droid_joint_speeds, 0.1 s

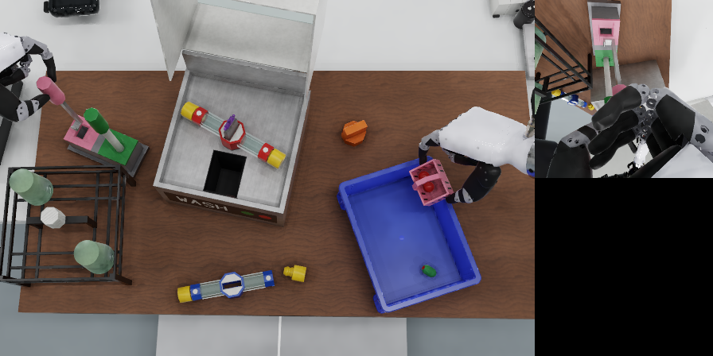R joints 36 -46 49 81 -113 39 23, 387 -206 138, -40 56 -73, 84 55 -5, 54, tips -57 104 188, -61 178 204, -63 120 151, -83 124 141, -103 129 132. L joints -68 55 5 -59 69 -5 -31, 480 319 233, -8 -67 -74, 95 -27 14, 17, tips 36 117 188, 39 172 198, 43 127 147, 64 131 139, 85 135 132. Camera 159 4 976, 26 3 -96, 2 -100 -3

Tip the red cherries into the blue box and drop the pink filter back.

[0.00, 0.00, 0.00, 0.00, 0.00, 0.00, 0.00, 0.90, 0.000, 0.000, 0.000, 0.000, 0.000, 0.000, 0.000, 0.000, 0.000, 0.000, 0.000, 0.000, 0.000, 0.000, 0.000, 0.31, -0.04, -0.58, 0.07, 0.32, -0.13, 0.02, 1.00, 0.000, 0.000, 0.000, 0.000, 0.000, 0.000, 0.000, 0.000, 0.000, 0.000, 0.000, 0.000, 0.000, 0.000, 0.000]
